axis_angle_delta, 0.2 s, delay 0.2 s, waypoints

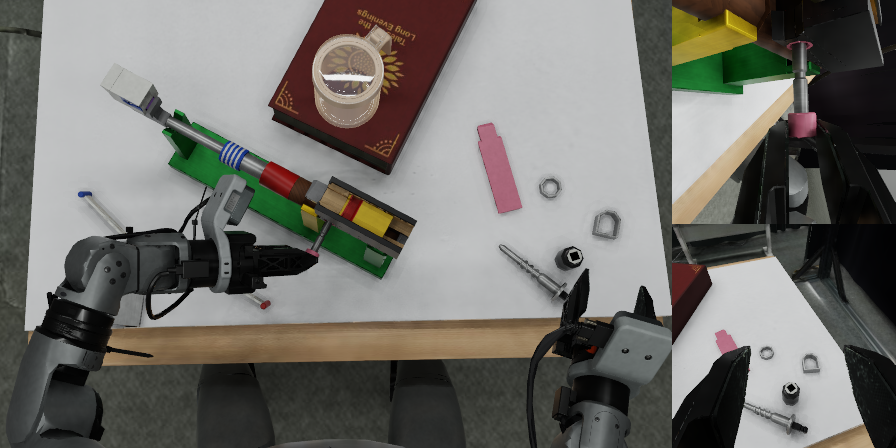R 187 -284 211, 88 -32 -34, -35 -94 0, 53. L 240 18 134, 6 -90 -42, -27 -42 86, 14. Camera 125 -11 952, 18 -1 -98, -4 -100 0

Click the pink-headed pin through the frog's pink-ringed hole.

right position: 0.1 0.1 0.0; rotation: -0.12 -0.92 0.37 0.8; gripper: 5.4
left position: 0.2 -0.4 0.0; rotation: 0.49 0.76 -0.42 0.8; gripper: 0.0
